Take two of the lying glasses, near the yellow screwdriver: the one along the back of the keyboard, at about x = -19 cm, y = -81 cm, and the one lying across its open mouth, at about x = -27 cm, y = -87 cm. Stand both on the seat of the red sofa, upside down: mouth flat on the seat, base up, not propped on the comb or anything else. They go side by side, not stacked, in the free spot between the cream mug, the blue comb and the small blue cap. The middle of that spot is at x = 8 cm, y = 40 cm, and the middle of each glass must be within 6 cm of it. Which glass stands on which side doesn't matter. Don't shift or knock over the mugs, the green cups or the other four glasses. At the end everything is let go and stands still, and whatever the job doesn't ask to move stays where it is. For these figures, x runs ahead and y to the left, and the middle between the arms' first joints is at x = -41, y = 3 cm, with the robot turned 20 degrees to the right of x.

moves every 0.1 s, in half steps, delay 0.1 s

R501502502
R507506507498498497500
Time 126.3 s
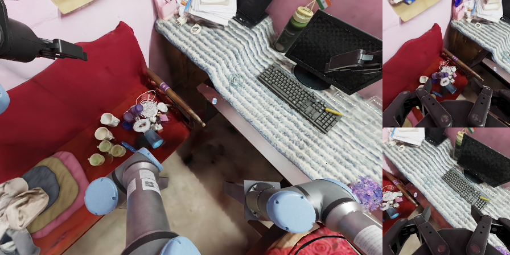C573 R597587317503589546600500493087 L415585329504587550600499493087

R515512516494494494500
R526520526492490491500
R538524533489486490500
R549532540488482489500
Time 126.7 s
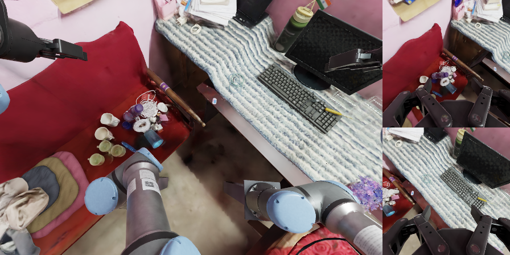C573 R600590320505590543600496497087 L415585329504587550600499493087

R559540545485480488500
R571550548485478488500
R582558547484476489500
R594566544482474490500
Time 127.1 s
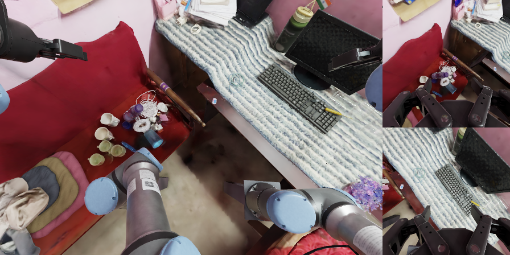C573 R611598327507593535599489511087 L415585329504587550600499493087

R604574541481472493500
R615582536482472495500
R624590528482470497500
R629598517483470499500
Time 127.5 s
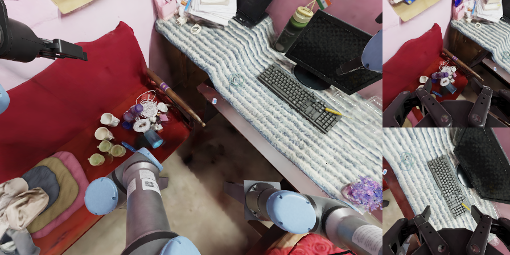C573 R631612334506597525595487529087 L415585329504587550600499493087

R632602506485470502500
R632606495488472503500
R631606486489472505500
R624606476492474505500
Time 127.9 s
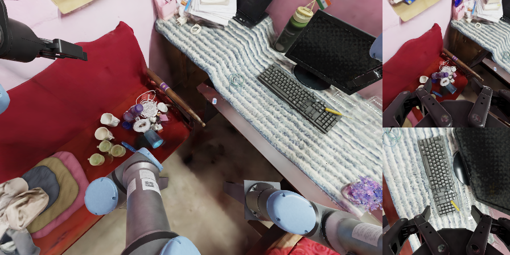C573 R654630335501599516588491548087 L415585329504587550600499493087

R616602469493474507500
R603596465495478508500
R592586463497480507500
R579576464499484506500
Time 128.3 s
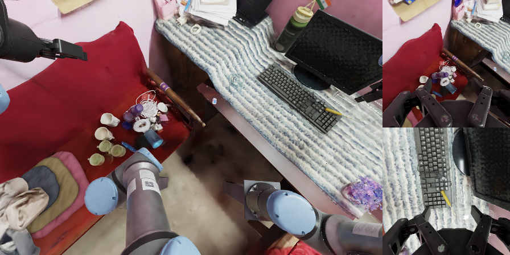C573 R675649329495599511579497561087 L415585329504587550600499493087

R562562468499486506500
R544548477500490504500
R528528485499494503500
R513512494
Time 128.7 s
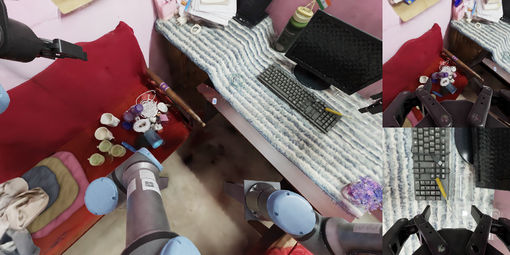C573 R686659324491599510574500567087 L415585329504587550600499493087

R503504498
hold
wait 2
R503506505503500498500
R505510508
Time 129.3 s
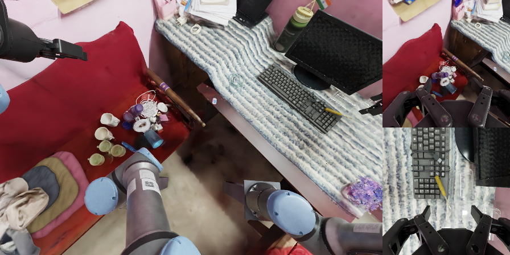C573 R687660323491599510574500568087 L415585329504587550600499493087

R506518513507500496500
R508520516507500496500
R507522519509500492500
R508522521507500493500
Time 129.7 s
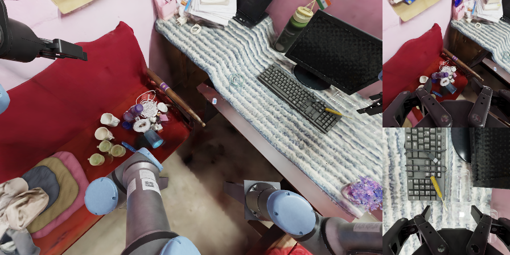C573 R688663326493599514574495567087 L415585329504587550600499493087

R507524519509500492494
R510524520508500495494
R508524521510500494493
R508524521508498495500
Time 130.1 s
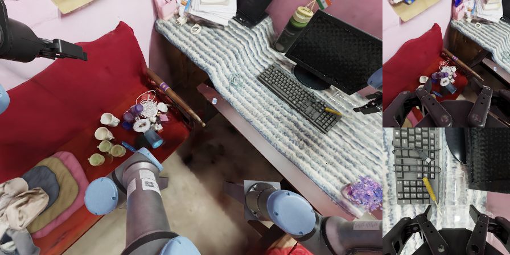C573 R690667329498598520573488567081 L415585329504587550600499493087

R507524519508498495500
R506526517507500496500
R502528515
R501530513503500498500
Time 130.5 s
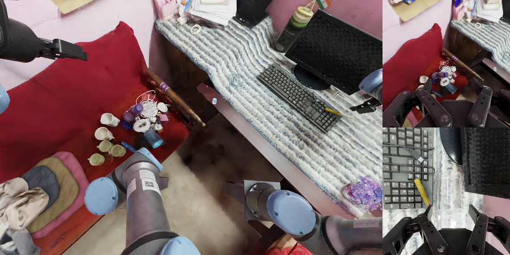C573 R691671333501597525573482566080 L415585329504587550600499493087

R501530509
R501530509
R500532507
R498532508
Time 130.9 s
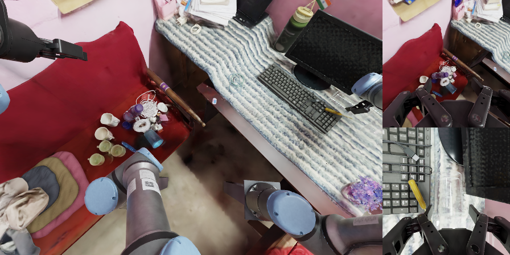C573 R692676334502597526572481566080 L415585329504587550600499493087

R500530507
R500528507
R502524506
R499518506
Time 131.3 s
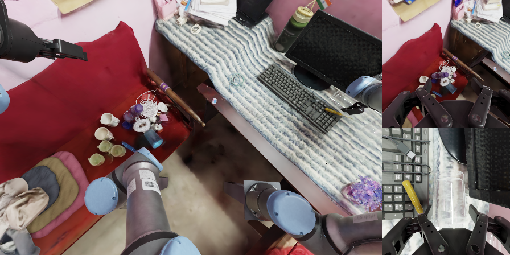C573 R692682336502597526572481566080 L415585329504587550600499493087

R500512504
R499508503
R500504500500500500460
R501500502500500500460
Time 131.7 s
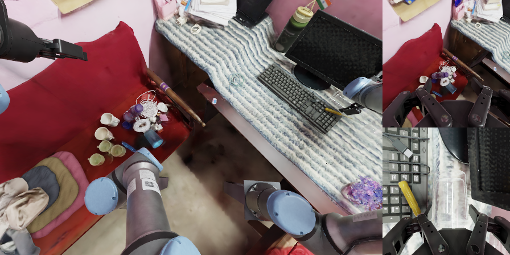C573 R692684336502597526572481566079 L415585329504587550600499493087

R500500500500500500460
R500502500500500500460
R500502500500500500460
R500500500500500500460
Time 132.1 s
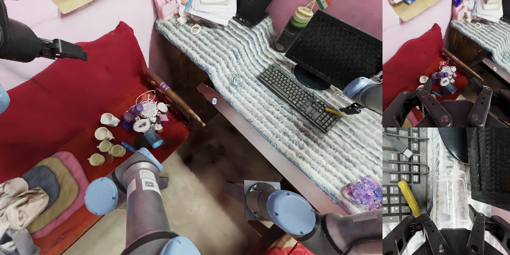C573 R692684336502597526572481566073 L415585329504587550600499493087

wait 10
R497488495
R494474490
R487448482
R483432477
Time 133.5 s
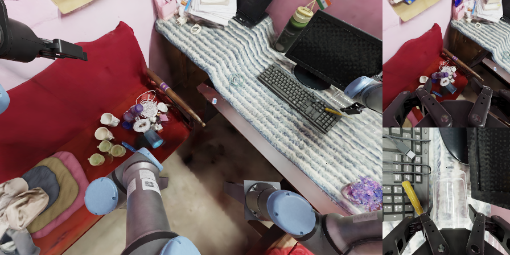C573 R691681335502597526572481566073 L415585329504587550600499493087

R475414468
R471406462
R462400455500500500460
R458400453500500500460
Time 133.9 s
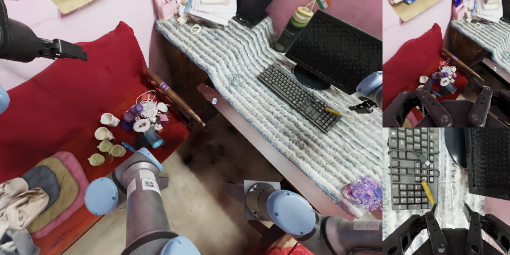C573 R686666329502597526572481566054 L415585329504587550600499493087

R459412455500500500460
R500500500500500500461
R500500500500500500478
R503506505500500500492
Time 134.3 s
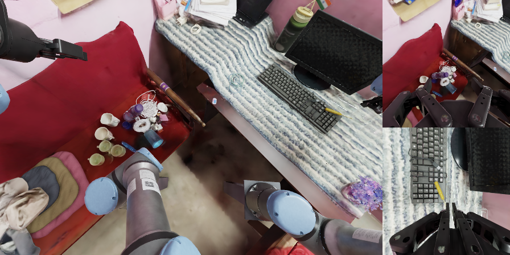C573 R682657325502597525572481567004 L415585329504587550600499493087

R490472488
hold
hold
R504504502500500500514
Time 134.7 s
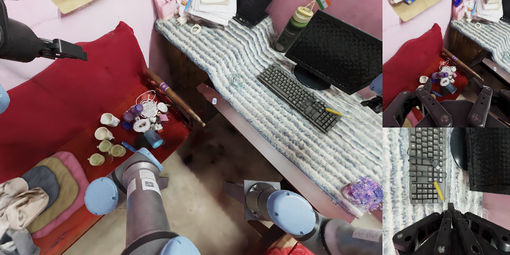C573 R682655324502597526572481566000 L415585329504587550600499493087

R506508506500500500508
R511512510500500500527
R513514513500500500515
R517518515500500500537
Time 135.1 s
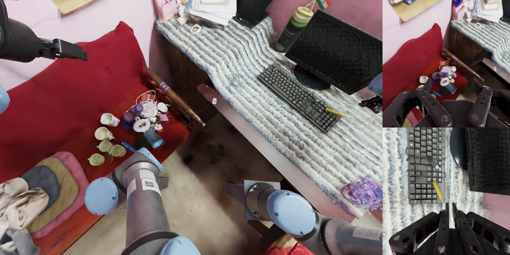C573 R683657325502597525572481567015 L415585329504587550600499493087

R517520515500498500525
R516520514498498501527
R513520513499496503516
R508512509499498503507
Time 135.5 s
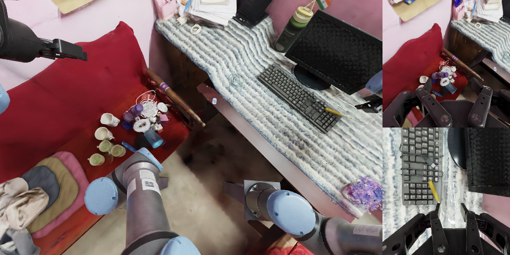C573 R685661328501597525572482567051 L415585329504587550600499493087

R509512506499496503506
R507512507498496501506
R507516507498494504506
R506514506499496503506
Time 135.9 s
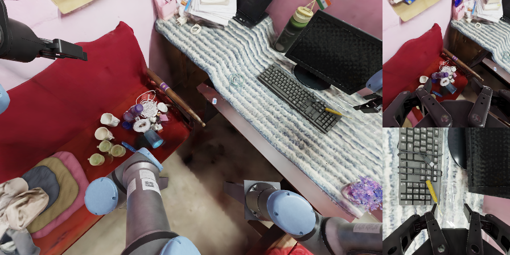C573 R687664329499597524570484569060 L415585329504587550600499493087

R507514507499496503506
R506514506498496501505
R506512506
R505508504499498503506
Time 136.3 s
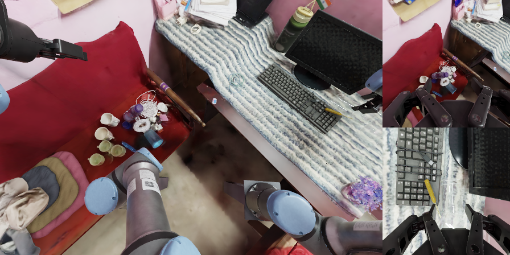C573 R688666330497597523569485571066 L415585329504587550600499493087

R505508504499498503506
R505506504499498503506
R505508504498496501500
R505506504
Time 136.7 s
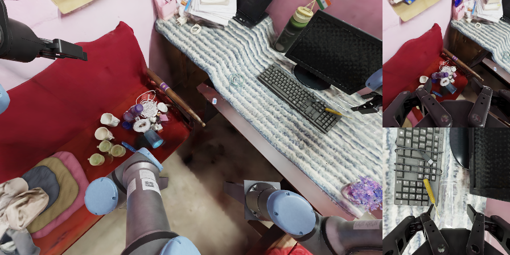C573 R688668330495597522568487572072 L415585329504587550600499493087

R502506503
R502504503
R502504503499498503505
R502504503499498503505
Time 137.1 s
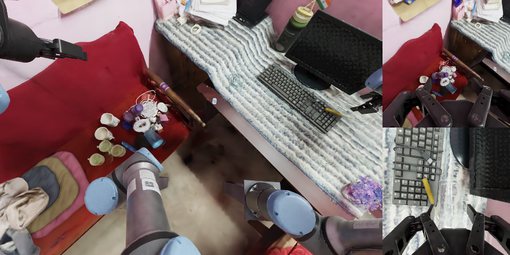C573 R689669331495598522567487573072 L415585329504587550600499493087

R504504502498498501505
R504504502
R504504502
R502504503501498502500
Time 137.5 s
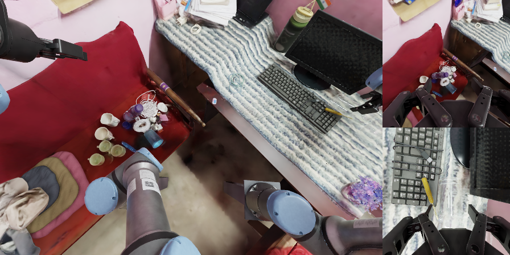C573 R689670331494598521567489574077 L415585329504587550600499493087

R502504503
R502502503
R501502502
R502502503498498501500
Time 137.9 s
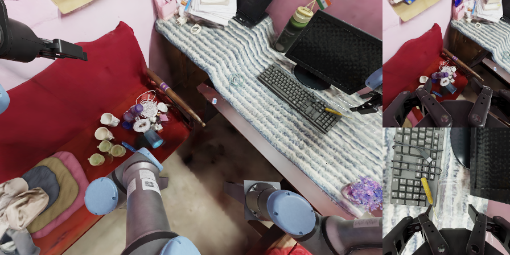C573 R690671332493598521566489574077 L415585329504587550600499493087

R502504503
hold
hold
hold
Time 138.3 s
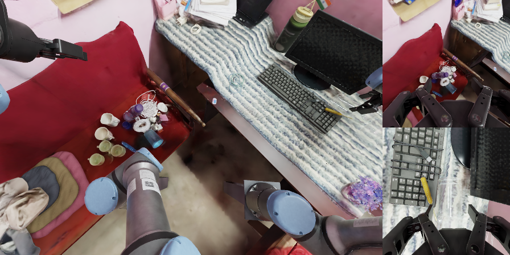C573 R690672332492598520565490575077 L415585329504587550600499493087

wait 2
R501502502
R501504502
R501506502
R501504502
R501506502
R498506501
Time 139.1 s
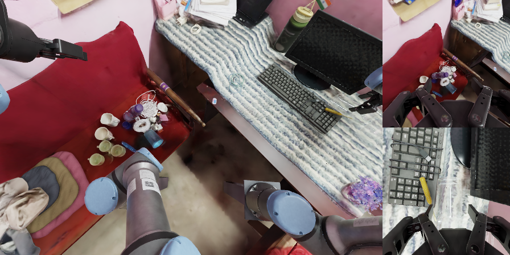C573 R690672332492598520565490575077 L415585329504587550600499493087

R498506501500502500500
R498506501
R500506500
R500506500
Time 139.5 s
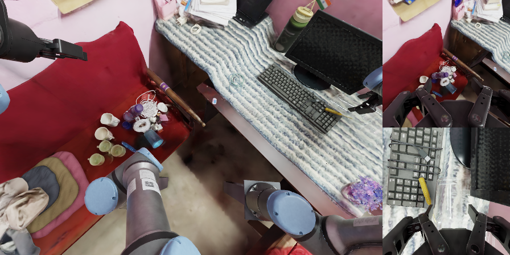C573 R690673333493598520566489574077 L415585329504587550600499493087

R500506500
R500506500
R498506501
R498506501
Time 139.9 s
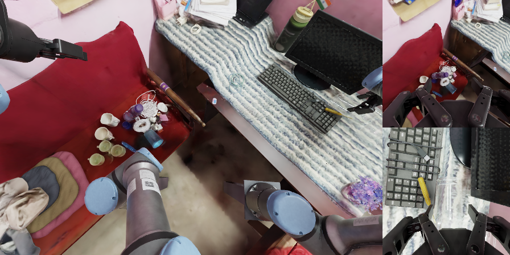C573 R690674333493598520566489574077 L415585329504587550600499493087

R498506501
R500506500
R500506500
R500508500
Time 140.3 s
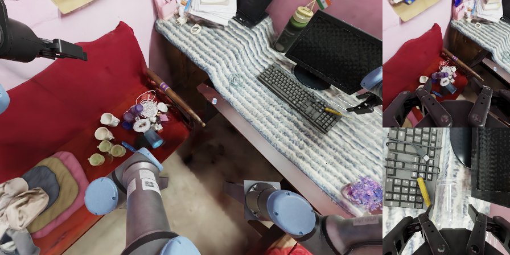C573 R690675333493598520566489574077 L415585329504587550600499493087

R500506500
R497506499
R497506499
R498506501
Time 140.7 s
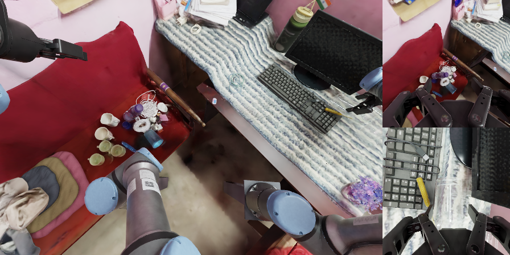C573 R690676333493598520566489574077 L415585329504587550600499493087

R500506500
R500506500
R500506500
R498506501
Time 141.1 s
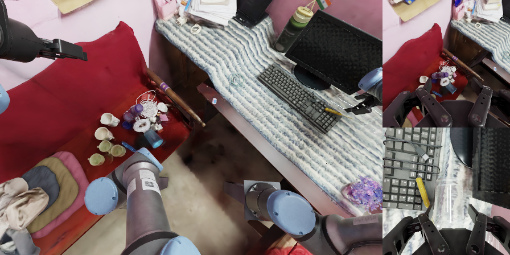C573 R690677333493598520566489574077 L415585329504587550600499493087

R498506501
R498506501
R500506500
R500506500
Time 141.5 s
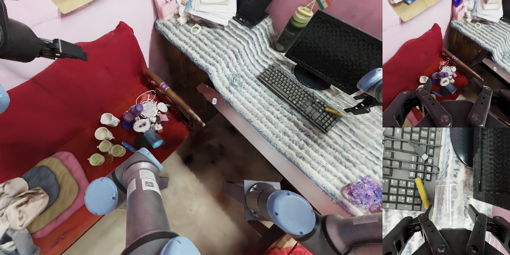C573 R690678334493598520566489574077 L415585329504587550600499493087

R500506500
R500506500
R498506501
R497508499
